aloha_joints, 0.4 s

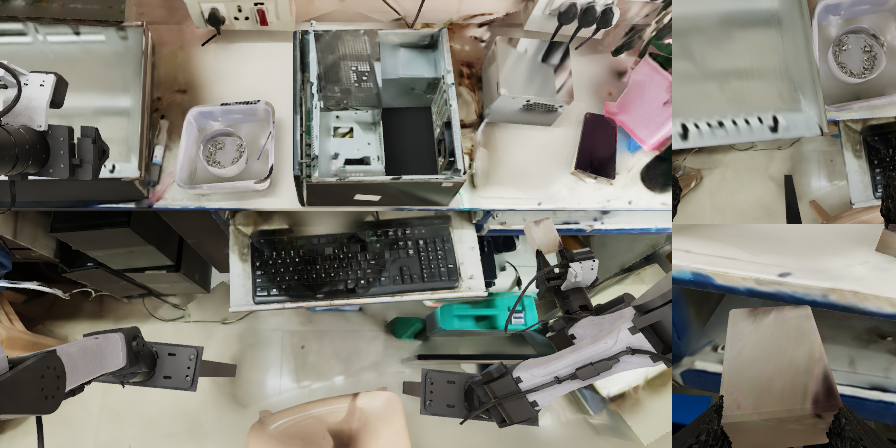R joints -54 130 23 70 -62 -37, 295 -465 81, 93 21 -30, 24 -97 7, 45. L joints 13 78 100 -84 6 10, 277 358 411, 47 0 -88, 1 -100 1, 94. Camera 6 -36 1009, 31 2 -95, 9 -100 1
[0.226, 1.354, 1.737, -1.472, 0.113, 0.182, 1.00, -0.943, 2.261, 0.397, 1.228, -1.078, -0.644, 0.48]

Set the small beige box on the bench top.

[0.226, 1.354, 1.737, -1.472, 0.113, 0.182, 1.00, -0.853, 1.827, 0.408, 0.761, -1.074, -0.578, 0.36]
